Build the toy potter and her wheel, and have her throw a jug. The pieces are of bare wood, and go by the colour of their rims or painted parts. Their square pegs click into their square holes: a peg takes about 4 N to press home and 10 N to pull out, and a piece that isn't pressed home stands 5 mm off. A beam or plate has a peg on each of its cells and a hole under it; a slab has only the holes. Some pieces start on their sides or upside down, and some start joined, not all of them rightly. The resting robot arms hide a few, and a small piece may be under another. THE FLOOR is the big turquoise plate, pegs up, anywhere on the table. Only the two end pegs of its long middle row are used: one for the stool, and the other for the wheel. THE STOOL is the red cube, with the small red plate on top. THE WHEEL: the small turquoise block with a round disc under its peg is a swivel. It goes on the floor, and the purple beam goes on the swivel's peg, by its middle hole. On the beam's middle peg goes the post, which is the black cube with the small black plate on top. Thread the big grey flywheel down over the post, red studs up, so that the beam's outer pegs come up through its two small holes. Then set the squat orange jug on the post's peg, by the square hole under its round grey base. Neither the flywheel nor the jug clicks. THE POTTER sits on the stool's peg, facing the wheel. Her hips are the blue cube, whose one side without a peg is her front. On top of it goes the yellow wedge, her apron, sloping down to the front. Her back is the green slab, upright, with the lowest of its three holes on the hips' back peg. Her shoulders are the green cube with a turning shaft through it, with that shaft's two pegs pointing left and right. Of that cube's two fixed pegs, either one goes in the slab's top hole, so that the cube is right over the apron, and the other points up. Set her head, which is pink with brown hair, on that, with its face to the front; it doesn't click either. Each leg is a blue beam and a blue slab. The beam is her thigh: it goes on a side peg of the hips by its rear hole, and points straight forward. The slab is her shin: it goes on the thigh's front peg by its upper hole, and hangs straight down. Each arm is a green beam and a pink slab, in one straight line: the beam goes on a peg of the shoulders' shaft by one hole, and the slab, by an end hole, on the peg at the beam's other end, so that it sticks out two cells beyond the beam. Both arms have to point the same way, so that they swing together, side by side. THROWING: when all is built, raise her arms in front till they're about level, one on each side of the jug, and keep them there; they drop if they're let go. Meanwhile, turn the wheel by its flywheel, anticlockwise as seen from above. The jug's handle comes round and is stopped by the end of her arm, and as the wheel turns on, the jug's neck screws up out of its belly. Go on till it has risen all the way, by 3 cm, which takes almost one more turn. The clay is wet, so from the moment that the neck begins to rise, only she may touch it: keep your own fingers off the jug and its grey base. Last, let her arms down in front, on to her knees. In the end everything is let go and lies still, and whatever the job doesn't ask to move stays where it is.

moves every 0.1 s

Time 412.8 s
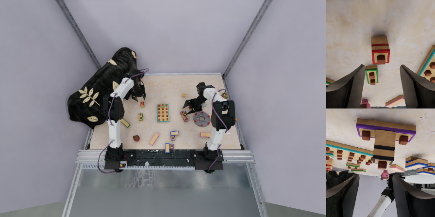C561 R531723367456590493538511408053 L444724396505599515599492515053

R497497497496503504500 L499502493497499502500
R497496497496503504500 L498502494497499502500
R497496497496502504500 L498502493497499502500
R497496496496502504500 L498502494497500502500
R497496496496502504500 L498502494497500502500
R498496496496502504500 L499502494497500502500
R498495496496502504500 L499502494497500501500
R498496496496502503500 L499502494497500501500
R497496496496502503500 L499502494497500501500
R497496496496502503500 L499502494497500501500
R498496496496502503500 L499502494
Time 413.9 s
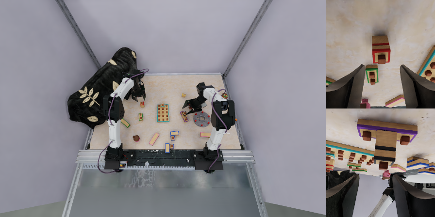C561 R530723367455589493537511408053 L443724395505599514599493515053

R499496496497502503500 L499502495
R499496496497502503500 L499502496
R498496496497502503500 L500502497
R498495496497502503500 L500502498
R498495496497502503500 L500502498
R499495496496502503500 L500502498
R499495496496502503500 L500502498
R499494496496502503500 L500502498
R498494496496502503500 L500502498
R498494496496502503500
R498494496496502503500
R499494496496502503500
R499494496497502503500
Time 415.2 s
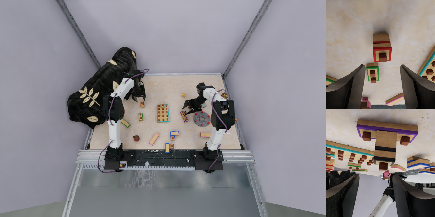C561 R530723367455589493537511408053 L443725394504599512599494515053

R499496496496502503500 L501503499
R499497496496502503500 L501503500499500501500
R501501495495502503500 L502506500498501502500
R502505495494502503500 L503509500497501502500
R502510494492502502500 L502511501497501502500
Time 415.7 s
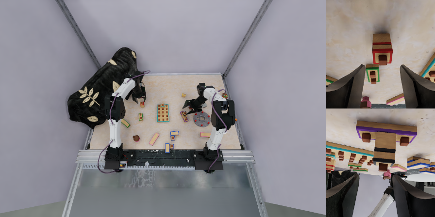C561 R531724367455589492536510407053 L444728393502600508599496515053

R500514492491502502500 L502510502498501501500
R499515491491501502500 L500509503498500501500
R499515491491501502500 L500509503498500501500
R499512494492501502500 L500511503498500501500
R499508495494501502500 L499510502498500501500
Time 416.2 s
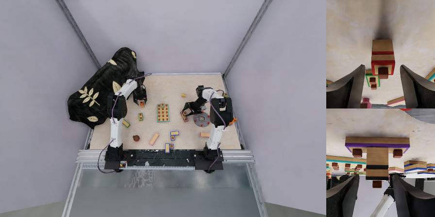C561 R531731365455588484536501407053 L444735392500600502599499514053

R499504496495501502500 L500506503
R498500497497501502500 L500504503500500501500
R499499497497501502500 L500503504
R498498497497501502500 L500505503500500501500
R499498497497501502500 L500504503
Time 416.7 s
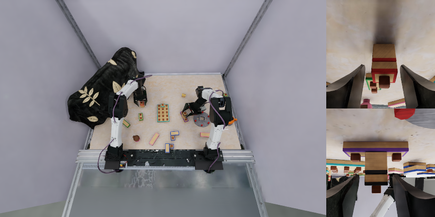C561 R531732365455588483536500407053 L444738391499600499599501514053

R499498497497501502500 L500504503500500500500
R499497497498501502500 L500504504
R499497497498501502500 L500502504
R499497497498501502500 L500500505
R499497497498501502500 L500499505
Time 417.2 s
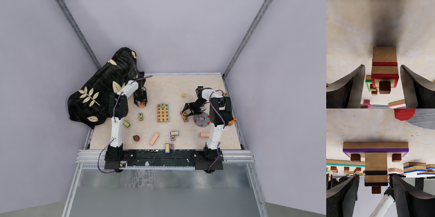C561 R531732365455588483536500407053 L444739391499600498599502514053

R499497497498501502500 L500499505
R499497497498501502500 L500499505
R499497497498501502500 L501499505
R499498497 L500499505
R499498497 L500499504
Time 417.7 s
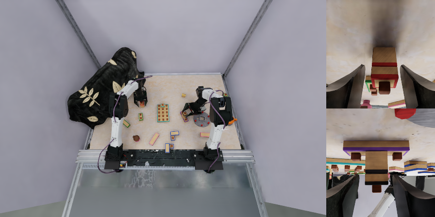C561 R531732365453587483535500406053 L444739391499600498599501514053

R499499497 L500499504
R500499497 L500499504
R500499497 L500499503
R500499497 L500499503
R500499497 L500499503
R500499498 L500499503
R500499498 L500499503
L500499503
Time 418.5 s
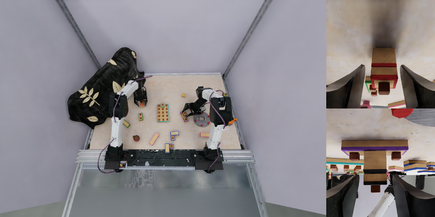C561 R531732364453586482535499406053 L444739391499600499599501514053

L500499502
L500499502
L500499502
L500499502
L500499502
L500499502
L500499502
L500499502
L500499502
R500500501500500500460 L500499502500500500460
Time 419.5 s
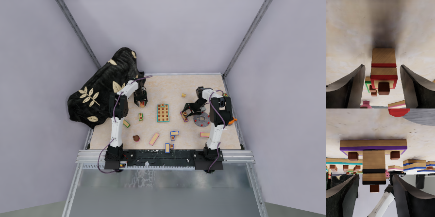C561 R531732364453586481535499406053 L444739391499600499599501514053

R500499501500500500460 L500499502500500500460
R500500501500500500460 L500498502500500500460
R500500501500500500470 L499498501500500500469
R500500501500500500470 L499498500500500500469
R500500501500500500470 L499498500500500500469
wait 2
L499498500
hold
R500497499 L499497500
R500494497498500500490 L499496500
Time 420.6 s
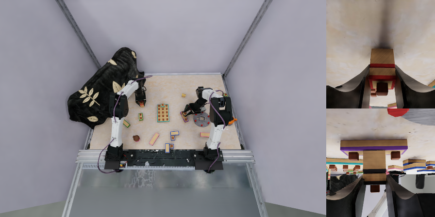C561 R531732364453586481535498406031 L444740392499600499599501514031

R500485497 L499488497498500500490
R500476497498501500490 L497480493497500501490
R492469507500504499490 L498473494
R484465515502507499490 L498471493
R466464527505512498490 L498475496499500500490
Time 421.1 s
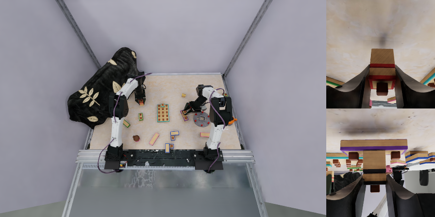C561 R530727365453586479531494405031 L444734392499600499599501514031

R449466535506515498490 L499481498
R435467539506516500490 L499490496
R429469544507518501490 L499491497
R429473548506519503490 L499495497
R430480549504520505490 L499497496
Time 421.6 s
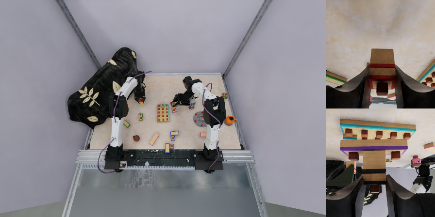C561 R506715379452587492515499401031 L444730392499600499599501514031

R437489544503517506490 L499497497
R444493539504514506490 L499498497
R462501527504509505490 L499498498
R476506518504506503490 L499498498
R487507511504503502490 L499498498
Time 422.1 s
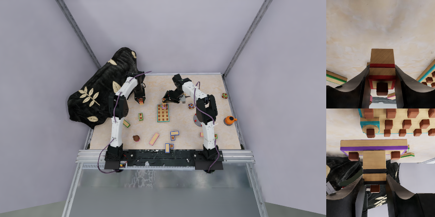C561 R491717388449586498502498400031 L444730392499600499599501514031

R492506509504502502490 L499498498
R493505506504500502490 L499498498
R494504504504500501490 L500498498
R494504503503499501490 L500498498
R494502503503499501490 L500498499
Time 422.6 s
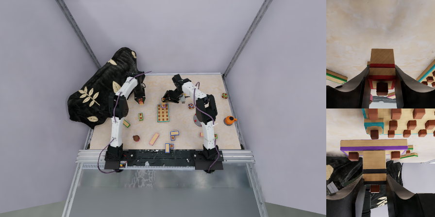C561 R490718389448585499501499400031 L444730392499600498599502514031

R494502503503499501490
R494501503504499501490
R494500503504499501490
R494499503504499501490
R494499503504499501490
R494499503504499501490
R494499503504499501490
R494499503504499501490
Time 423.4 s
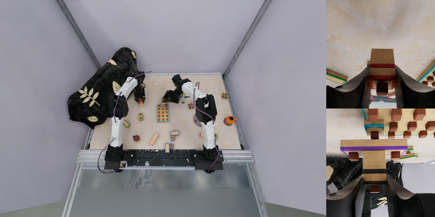C561 R490718389448585499501499400031 L444730392499600498599502514031

R495500503504499501490
R497500501
hold
hold
hold
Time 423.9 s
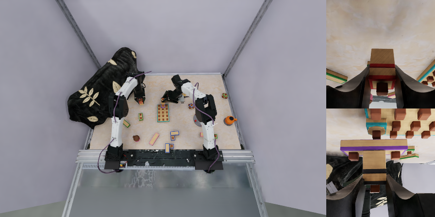C561 R489719390447585500501501400031 L444730392499600498599502514031

R500498501
R501498501
R501498501
R501498501
R500498500
R501498500
R501498500
R501498500
R500497500
R500497501
R500497499500500500490
R499497498
R498497497499500501490
R498497496
R498498496
R499500497498499501490
R498502498
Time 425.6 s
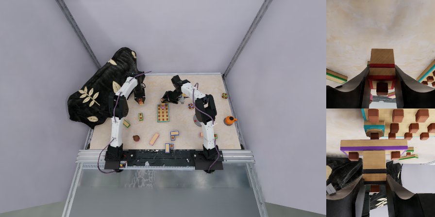C561 R489720389447585500501500400031 L444730392499600498599502514031

R498505498497499500490
R498510498496499500490
R499514497495499500490
R499515497495499499490
R500517497495499499490
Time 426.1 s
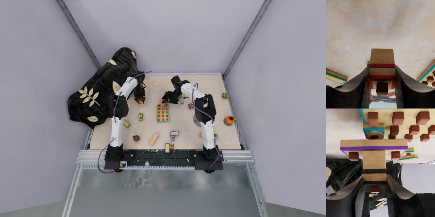C561 R488722389447585498502499400031 L444730392499600498599502514031

R501517497495500498490
R501513497496500498490
R503515496495500497490
R504518495495499495490
R507524493494499493490
R510529492494499491490
R512532492494499489490
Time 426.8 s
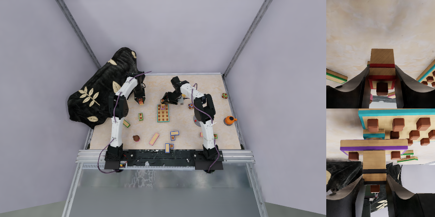C561 R488724389447585497502498400031 L444730392499600498599502514031

R513534490493499488490
R514537489493499487490
R514537489493499487490
R515539489492499486490
R517542488492499485490
R518545487492498484490
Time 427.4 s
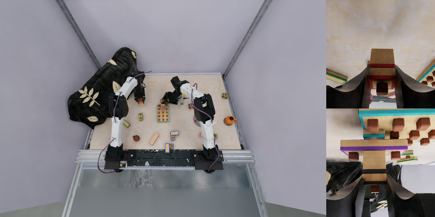C561 R488724389448585497502497400031 L444729392499600498599502514031

R519546487492499484490
R519547486492499483490
R520549486491499483490
R520549486491499483490
R520548486491499483490
R520548486491499483490
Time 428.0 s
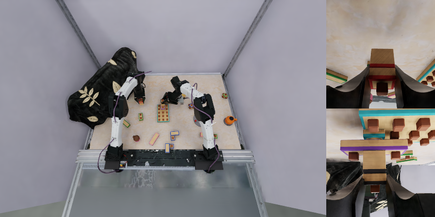C561 R488724389448585496503497400031 L444729392499600498599502514031

R520548486491499483490
R520548486491500483490
R520548486491500483490
R520548486491500483490
R520548486491500483490
R515540488493500486490
R511532491494500490490
R507520494496500493490
R504509498498500497490
R502505499499500498518
R501502500500500499518
R502501499499500499517
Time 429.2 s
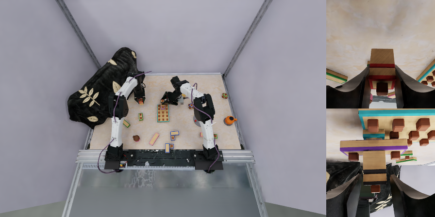C561 R488724389448585496503497400047 L444729392499600498599502514031

R502501499
R504494496498500498500
R505487492496500497500
R506476493497499496500
R507465496500497496500
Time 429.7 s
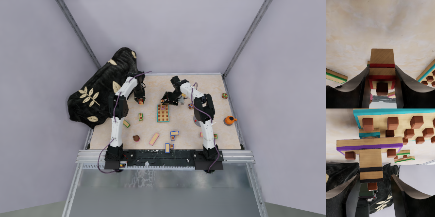C561 R489723388449586494503495400047 L444729392499600498599502514031

R513466505509490494506
R521474511517484492506
R536492520525474486505
R549507528530468482500
R558517535531463477500 L503500498501505500490
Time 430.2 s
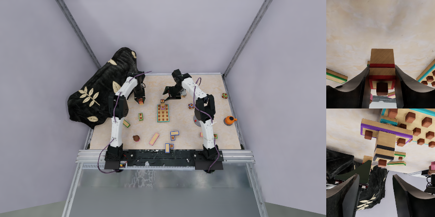C561 R495713394457590505526517405053 L444729392499600498599502514031

R562525538531461474500 L506499497502510500490
R562527536528458471500 L517496488502523499490
R562526534526457469500 L529494479502535499490
R561521535524456467500 L542494469501547499490
R562520536522456465500 L549494465501554499490
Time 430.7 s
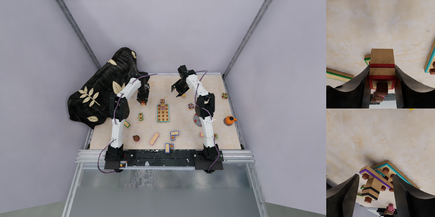C561 R514721407477595520571530436053 L452725386500600501598500483031

R562519537518457464500 L550495464502557500490
R562520536515459463500 L547497464502557500490
R553522530510466468500 L545500465502557500490
R545524521506473473500 L545502467502557500490
R533521513502483481500 L546505467503557500490
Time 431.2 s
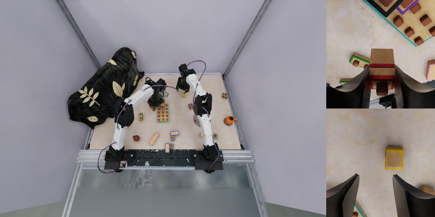C561 R528730417497596529596510476053 L471721371502600503565501424031

R523517508500491488500 L547507467503557500490
R515510508501496493500 L544510469503552500490
R513504508501498495500 L542512472503548500490
R512500507502499495500 L530519481503535500490
R512499507502500496500 L520524487502524500490
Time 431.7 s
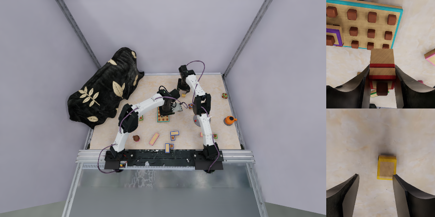C561 R530733418500596528598506482053 L487723359505600504512503401031

R512500504501500496500 L507525493500512501490
R512500504501500496500 L501523496500506501490
R511500504501500496500 L500517498500503501490
R511500504501500496500 L500514498
R512500504501500496500 L501510498
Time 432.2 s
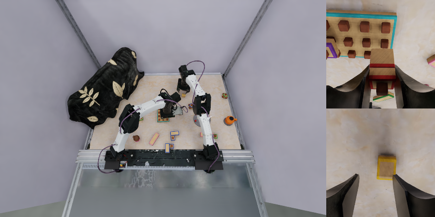C561 R530733418500596528598506482053 L488727358505600504506503400031

R512500504501500496500 L501510498
R512500504501500496500 L500510498
R511500504501501496500 L500510497
R511500504501501496500 L500510497
R510500503501501496500 L500510497
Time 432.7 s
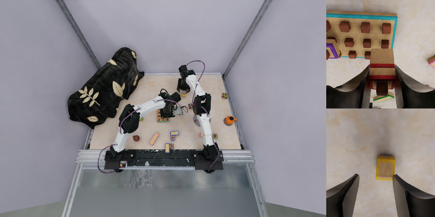C561 R531733419500596528598505482053 L488727359505600504506504400031

R509500503501500497500 L499510497
R508500503501500497500 L499510497
R508500503 L499510497
R508500503 L499510497
R508501503 L499510497
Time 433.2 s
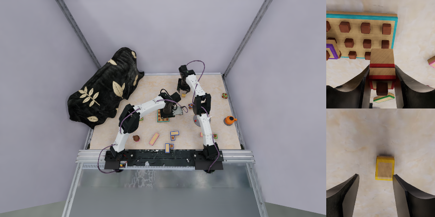C561 R531733419501596528598504483053 L488728358505600504506504400031

R508500503 L499508497
R507500502 L501506498
R506500502 L501505498
R505501502 L501505498
R505500502 L501505498
R505501502 L501505497
R505500502 L501505497
R505501502 L500505497
R504501502 L501505497
R504500502 L500505497
R505500502 L501504497
R505501502 L500504497
R505501501500501498500 L500504496
R505502499500502498500 L501504496498501501490
R506504497500503498500 L501505495
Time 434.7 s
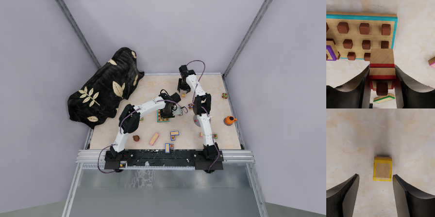C561 R532733419502596528598503482053 L488729358505600504505504400031

R507507494499504499500 L501504494
R507506495500505499500 L502506495497501501490
R505496500503505500500 L501508495497501501490
R503490505505505500500 L501512494496501502490
R503490507505504500500 L500516494496501503490
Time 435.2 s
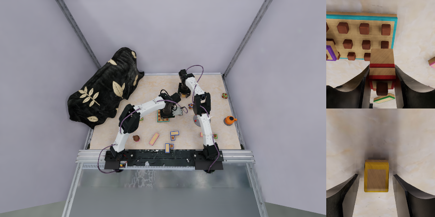C561 R533743414505598521598500480053 L488729358505600504505504400031

R503493506503503500500 L499520493495501504490
R504497504502503499500 L498525492494501505490
R504497503502503499500 L498529492493501506490
R504498503501503499500 L497532491493501507490
R504498503501503499500 L497530491493501506490
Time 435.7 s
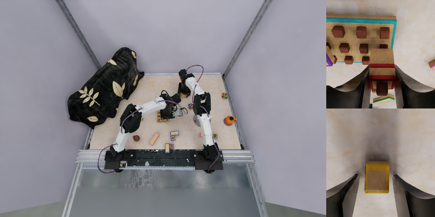C561 R533743415505598522598500480053 L487732358502600502505502400031

R504498502 L498525492494501505490
R504498502 L498522492495501504490
R503498502 L498524492494501504490
R504498502 L497528491494501504490
R504497502 L497531490494502504490
R504497502 L496533490493502504490
R503498502 L495534489493502505490
